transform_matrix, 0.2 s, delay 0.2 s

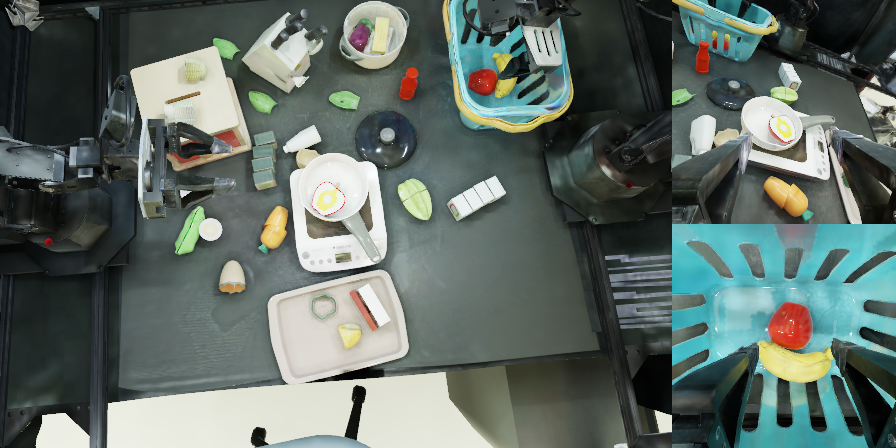R 192 -292 86, 1 29 -96, 100 5 2, 56. L 5 163 187, 2 -98 -21, -92 -10 38, 60. Camera -219 24 783, 21 -1 -98, -9 -100 -1
right matrix: -0.053 0.999 0.005 0.192 0.957 0.049 0.287 -0.292 0.286 0.020 -0.958 0.086; gripper: 0.056
left matrix: 0.393 -0.919 0.019 0.005 -0.188 -0.100 -0.977 0.163 0.900 0.380 -0.212 0.187; gripper: 0.060

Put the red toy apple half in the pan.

right matrix: -0.030 0.999 -0.014 0.192 0.960 0.033 0.279 -0.293 0.279 -0.005 -0.960 0.072; gripper: 0.057
left matrix: 0.393 -0.919 0.019 0.005 -0.186 -0.100 -0.977 0.163 0.901 0.380 -0.210 0.187
